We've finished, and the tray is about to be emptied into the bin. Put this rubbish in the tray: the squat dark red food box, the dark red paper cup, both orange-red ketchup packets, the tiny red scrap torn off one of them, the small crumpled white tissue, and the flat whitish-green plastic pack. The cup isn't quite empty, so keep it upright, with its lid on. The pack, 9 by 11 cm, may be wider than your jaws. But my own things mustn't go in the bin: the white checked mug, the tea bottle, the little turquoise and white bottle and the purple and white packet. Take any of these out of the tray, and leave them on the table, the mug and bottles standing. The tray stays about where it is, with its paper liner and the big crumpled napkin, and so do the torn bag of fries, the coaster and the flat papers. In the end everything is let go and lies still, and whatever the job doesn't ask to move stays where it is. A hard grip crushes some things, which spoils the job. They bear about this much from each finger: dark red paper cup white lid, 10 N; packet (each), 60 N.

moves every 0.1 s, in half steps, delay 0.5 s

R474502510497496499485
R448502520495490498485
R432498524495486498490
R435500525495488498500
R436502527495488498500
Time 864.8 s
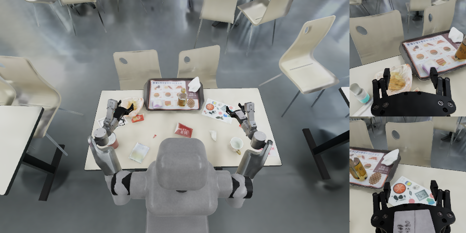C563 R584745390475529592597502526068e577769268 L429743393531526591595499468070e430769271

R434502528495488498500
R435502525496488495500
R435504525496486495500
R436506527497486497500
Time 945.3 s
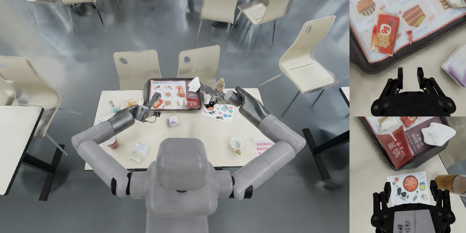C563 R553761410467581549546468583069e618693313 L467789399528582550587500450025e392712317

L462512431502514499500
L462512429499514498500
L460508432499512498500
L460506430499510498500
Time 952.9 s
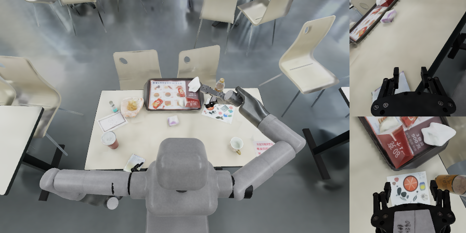C563 R553761410467581549546468583069e618693313 L454794311558522579557558442039e377713278

L479514468524494529500
L471514470524494529500
L465514471522494530500
L457510472524496529500
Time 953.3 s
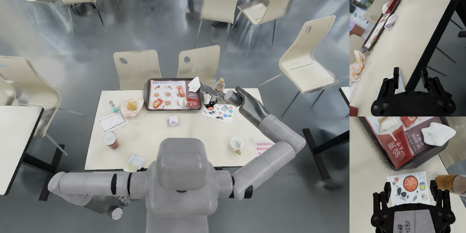C563 R553761410467581549546468583069e618693313 L454797305554517583547575454039e379720273

L450508472524496529500
L440508474525494531500
L437506475527494530500e570488372
L439510492524492529500
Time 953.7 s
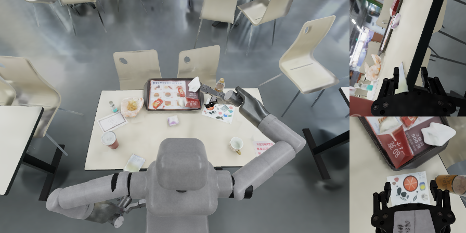C563 R553761410467581549546468583069e618693313 L449798299549510586529592473039e383721254

L443514507522488530500
L478508532515494516500
L500508543504494505500
L513502544e519516488
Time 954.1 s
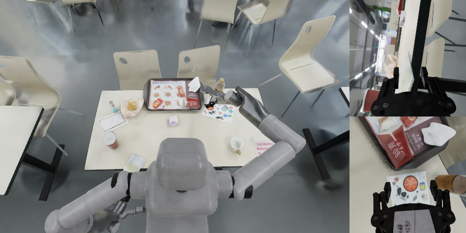C563 R553761410467581549546468583069e618693313 L440799294548502588510599492039e391721236

L508500527e521510483
L502498523
L507500523
L507498523
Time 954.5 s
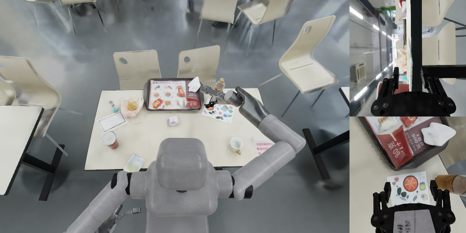C563 R553761410467581549546468583069e618693313 L437801299545500589500600499039e400723225

L505500519
L505500517e515508490
L504500516e517508489
L502498516
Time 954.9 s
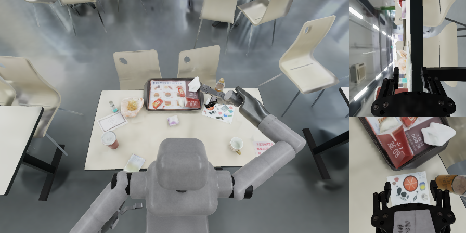C563 R553761410467581549546468583069e618693313 L439801303545500589500600500039e402724224

L504498516
L503498514
L499500509
L498500505
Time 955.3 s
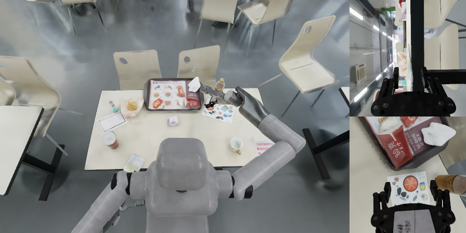C563 R553761410467581549546468583069e618693313 L440801306545500589500600500039e403725224

hold
hold
hold
L498500501500500500461
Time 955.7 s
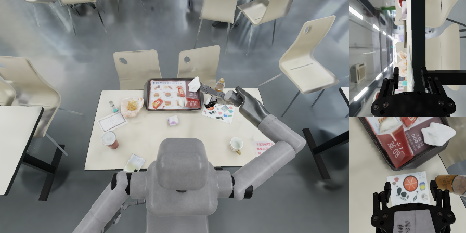C563 R553761410467581549546468583069e618693313 L441801308545500589500600500039e404726224

L498500501500500500461
L498500501500500500474
L500500500500500500494
L500500500500500500494
L500500500500500500494
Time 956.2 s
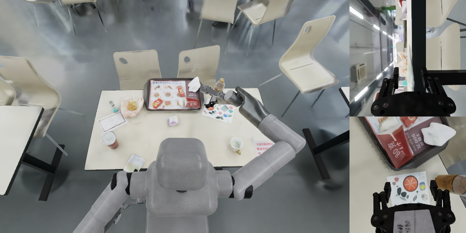C563 R553761410467581549546468583069e618693313 L441801308545500589500600500017e404726224

L499482496
L500462494
L503448503
L506444515498500501494
L511456539497498503494
L517472555495496504494e499486496
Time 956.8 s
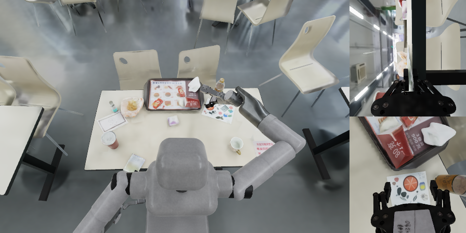C563 R553761410467581549546468583069e618693313 L440800308544499590501600500007e403724223

L519476566496496501494e500502500
L517478566498496501494
L518482568496496501494
L517484571
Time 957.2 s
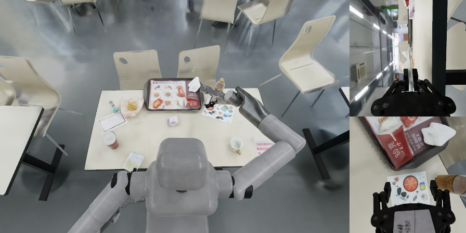C563 R553761410467581549546468583069e618693313 L441791311544502590499600498007e401718222

L519482570498498501494
L519484570496496501494
L519484570496496501494
L521486569498498501494
